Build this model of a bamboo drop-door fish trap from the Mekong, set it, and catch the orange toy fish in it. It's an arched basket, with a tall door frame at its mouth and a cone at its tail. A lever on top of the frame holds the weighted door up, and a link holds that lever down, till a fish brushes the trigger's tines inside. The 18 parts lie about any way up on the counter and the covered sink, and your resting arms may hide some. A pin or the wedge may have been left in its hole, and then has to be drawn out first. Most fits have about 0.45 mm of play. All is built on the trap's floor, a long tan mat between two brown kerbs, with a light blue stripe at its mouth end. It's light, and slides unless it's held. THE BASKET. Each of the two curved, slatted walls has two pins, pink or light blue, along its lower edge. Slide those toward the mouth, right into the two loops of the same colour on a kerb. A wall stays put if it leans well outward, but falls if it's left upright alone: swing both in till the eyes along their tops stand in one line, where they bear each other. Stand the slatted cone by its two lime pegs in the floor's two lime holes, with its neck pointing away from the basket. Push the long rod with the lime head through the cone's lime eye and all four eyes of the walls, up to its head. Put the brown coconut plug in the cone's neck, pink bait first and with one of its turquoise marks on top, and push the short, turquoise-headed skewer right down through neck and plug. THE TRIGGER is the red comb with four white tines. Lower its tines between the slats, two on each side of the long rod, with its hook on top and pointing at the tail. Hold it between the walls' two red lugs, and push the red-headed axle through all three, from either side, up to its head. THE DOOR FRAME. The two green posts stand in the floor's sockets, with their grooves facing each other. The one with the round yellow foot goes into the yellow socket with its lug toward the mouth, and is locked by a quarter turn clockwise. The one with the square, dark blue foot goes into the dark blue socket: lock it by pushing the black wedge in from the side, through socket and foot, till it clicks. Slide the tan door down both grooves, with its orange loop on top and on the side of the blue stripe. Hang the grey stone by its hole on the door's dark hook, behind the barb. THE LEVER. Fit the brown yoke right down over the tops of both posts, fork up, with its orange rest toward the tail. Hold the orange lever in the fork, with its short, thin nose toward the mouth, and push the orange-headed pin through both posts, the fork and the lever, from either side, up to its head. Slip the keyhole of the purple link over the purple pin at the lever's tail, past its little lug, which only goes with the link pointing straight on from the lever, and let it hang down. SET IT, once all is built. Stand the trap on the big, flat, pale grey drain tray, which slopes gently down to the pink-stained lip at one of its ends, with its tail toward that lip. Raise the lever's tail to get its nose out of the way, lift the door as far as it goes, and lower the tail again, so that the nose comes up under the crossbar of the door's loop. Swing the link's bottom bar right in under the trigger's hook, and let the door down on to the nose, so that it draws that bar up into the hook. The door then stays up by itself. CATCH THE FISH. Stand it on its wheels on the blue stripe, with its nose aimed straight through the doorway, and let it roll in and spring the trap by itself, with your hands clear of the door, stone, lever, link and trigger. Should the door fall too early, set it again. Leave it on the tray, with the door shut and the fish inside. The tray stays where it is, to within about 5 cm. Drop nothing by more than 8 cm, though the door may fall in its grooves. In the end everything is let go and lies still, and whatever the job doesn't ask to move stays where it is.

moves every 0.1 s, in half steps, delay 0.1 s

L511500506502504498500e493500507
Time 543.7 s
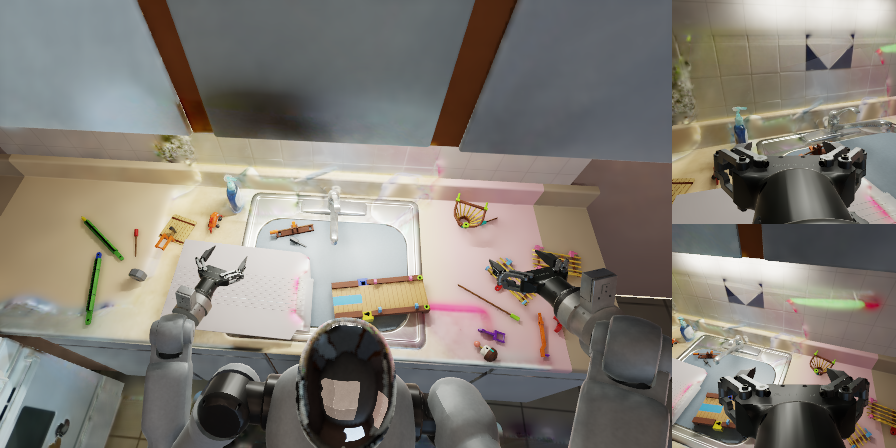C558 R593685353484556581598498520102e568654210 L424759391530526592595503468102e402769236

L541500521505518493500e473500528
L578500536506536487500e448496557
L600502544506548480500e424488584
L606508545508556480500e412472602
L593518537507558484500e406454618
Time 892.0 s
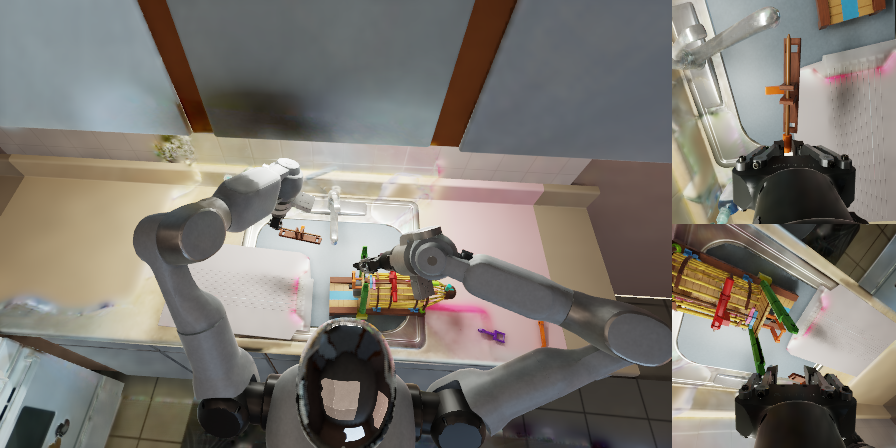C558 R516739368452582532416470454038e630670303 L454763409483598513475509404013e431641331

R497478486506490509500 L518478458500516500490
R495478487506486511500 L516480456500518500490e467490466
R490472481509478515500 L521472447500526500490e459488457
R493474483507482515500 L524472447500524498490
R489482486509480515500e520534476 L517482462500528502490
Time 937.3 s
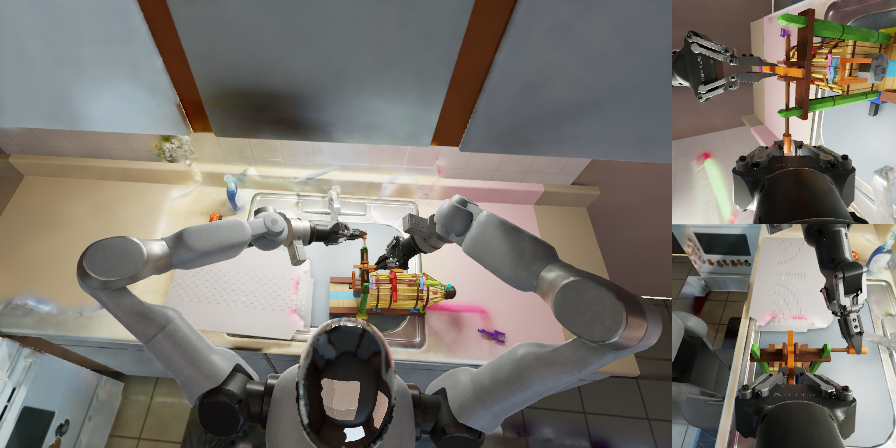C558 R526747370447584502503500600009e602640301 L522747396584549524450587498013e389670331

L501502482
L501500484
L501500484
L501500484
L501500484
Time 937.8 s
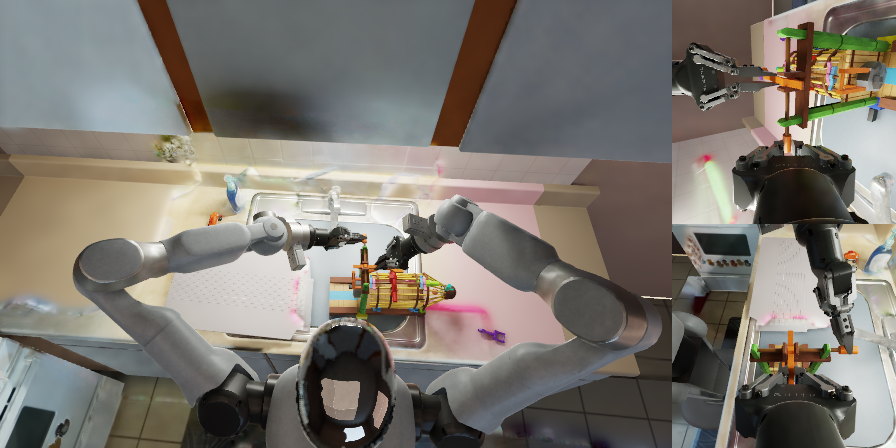C558 R526747370447584502503500600009e602640301 L522747392584549524450587498013e389669330

L501500484
L501500482
L502500479
L503500481
L501500484
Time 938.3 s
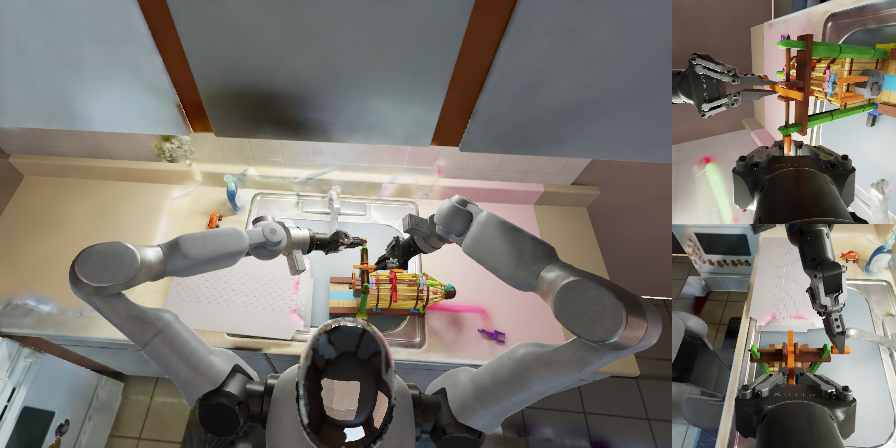C558 R525747370447584502503500600009e602640301 L522747389584549525450586498013e387670328

L501500484
L501500484
L503502485
L504502487
R503500504 L503502493
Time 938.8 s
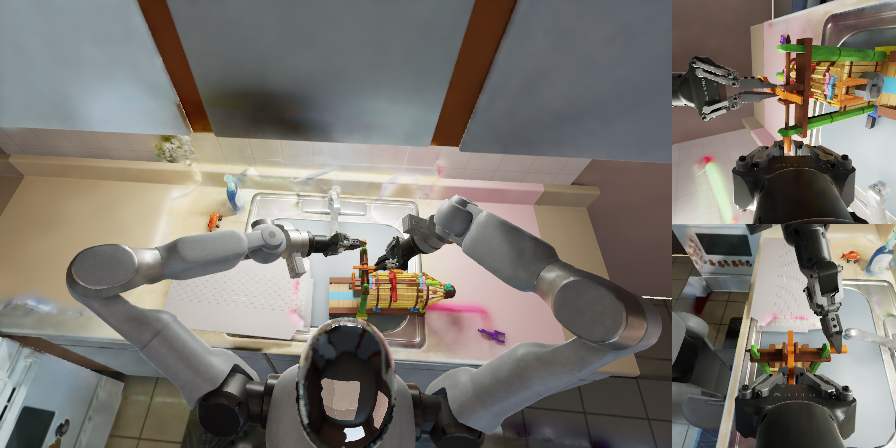C558 R525747370446584501502500600009e602640301 L521747388583549526450586498013e386670327

R503500504 L504502499
L504502501
L503500506
hold
hold
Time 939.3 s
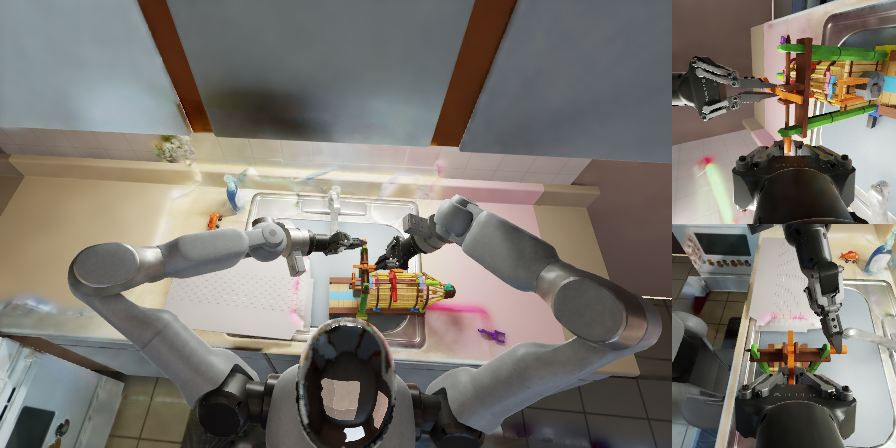C558 R526747370446584502503500600009e602640301 L522747389584549525450586498013e387669328

hold
hold
R500500498500500500519 L500502498500500500519
R500500498500500500519 L500502498500500500519
R500500498500500500516 L500500500500500500516
R500500498500500500505 L500500500500500500505
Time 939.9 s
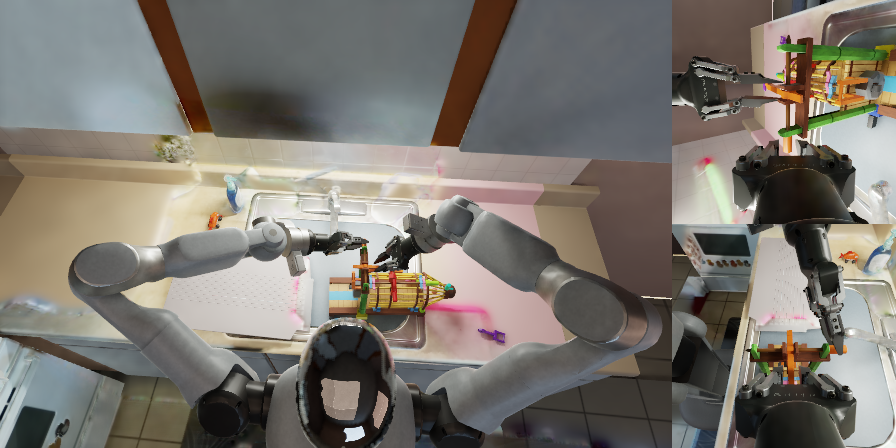C558 R526747370446584502503500600024e603640300 L522747389584549524450586498027e387670328

hold
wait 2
R508488499 L489494496
R516474499 L478488492
R535466500499500496500 L470482491
R548466497499502494500 L470482490
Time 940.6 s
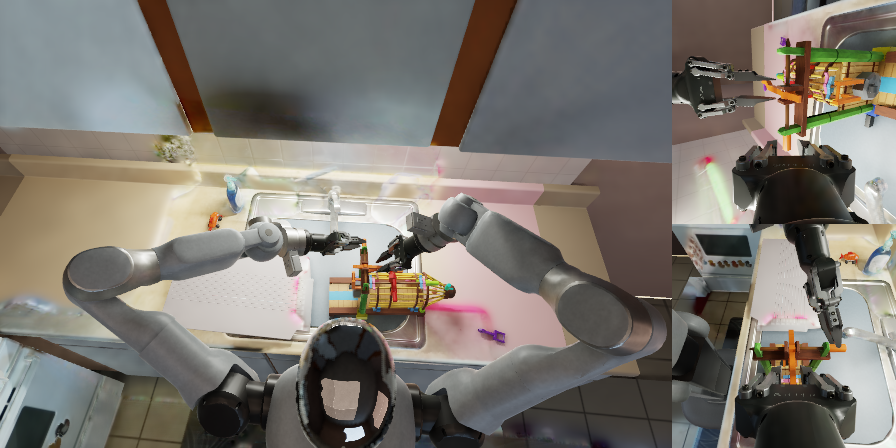C558 R528744370447585501503500600027e603639298 L519745388584549524450586498030e385670325

R560476493498504488500 L470482491
R569488487495502485500 L472484491
R555494490496502489500 L478486494
R555502490495504487500 L489494496
R564510484495502483500
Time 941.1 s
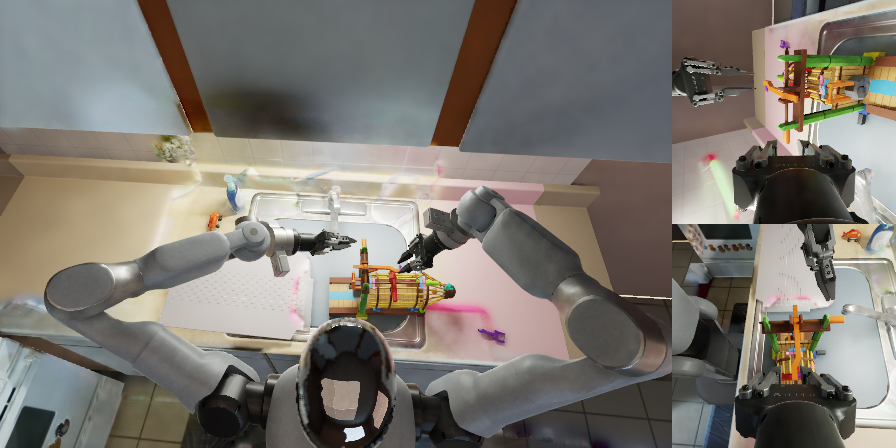C558 R542740367456590499505503600027e603638291 L512742386584549525450587498030e379673318

R572512482494502479500
R545508489495502487500e480486490
R543508490498502488500
R560512483495502483500
R569514477492504481500
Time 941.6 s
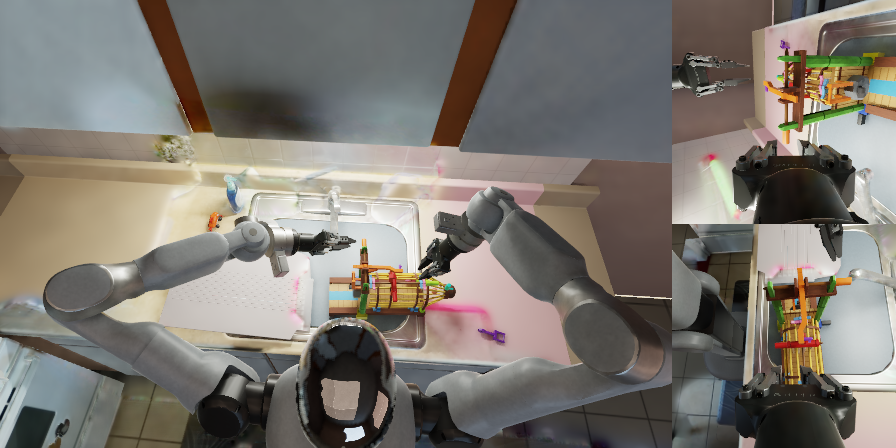C558 R557743363468595496507507600027e601635288 L512742386584549525450587498030e378673317

R542508486495502487500
R542512486498502488500
R557520481495504485500
R567524477495504483500e477488498
R563530478497504482500e478490500
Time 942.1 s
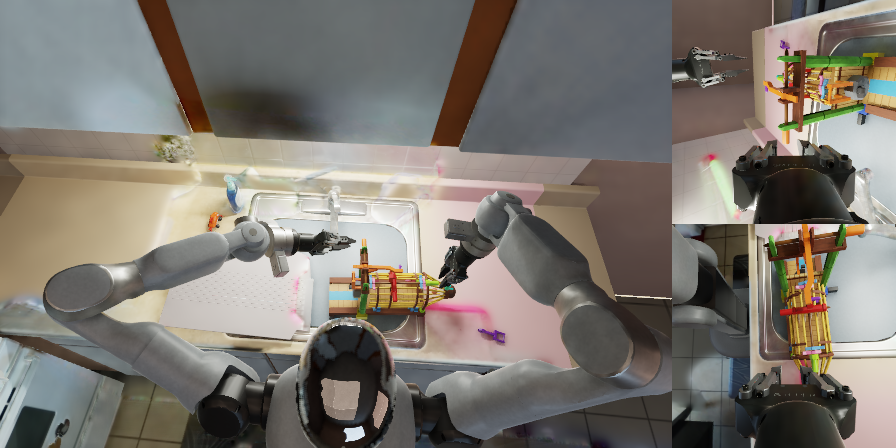C558 R571747359481598493511509599027e598634286 L512742386584549525450586498030e378673317

R563536478497506484500
R559540477497506486500
R553544480500506488500
R549550479500506490500
R548554477500506492500
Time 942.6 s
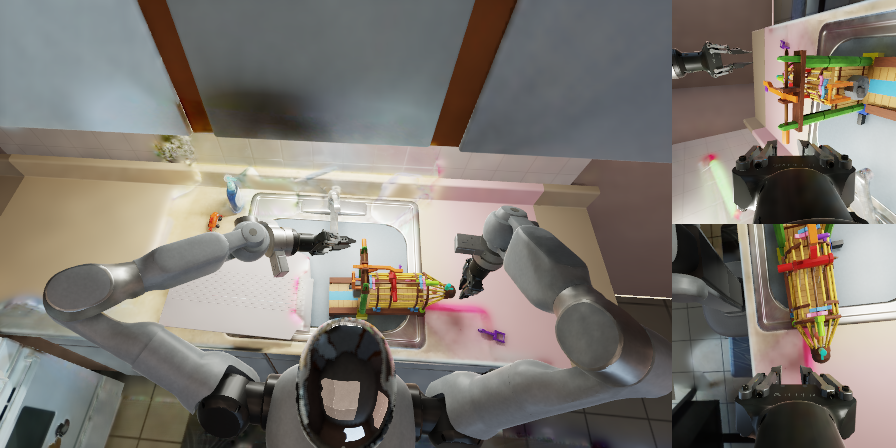C558 R586757355494600493517508598027e596633286 L512742386584549525450586498030e378673317

R529536482499504494500
R527536483499504494500
R540544484502504491500
R548556477500506492500
R527536481
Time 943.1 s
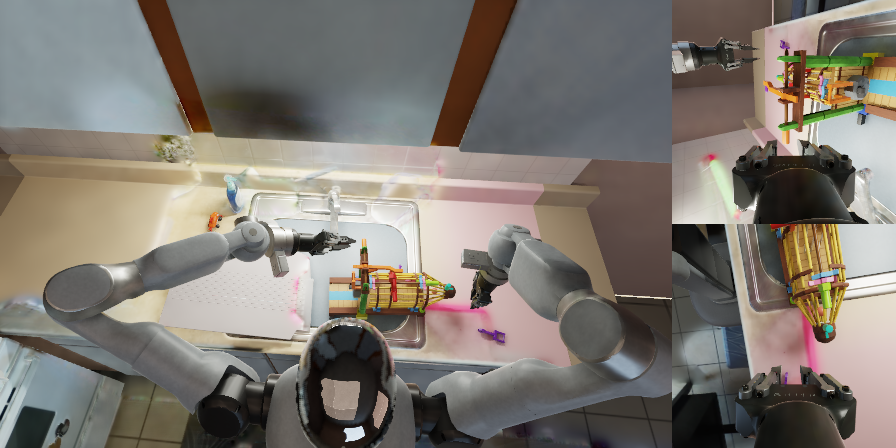C558 R597768352501600496521504598027e599634287 L512742386584549525450586498030e378673317

R527536483499504496500
R540546484502504491500
R546556475500506492500
R527536481499504496500
R527534483499504494500e504506520
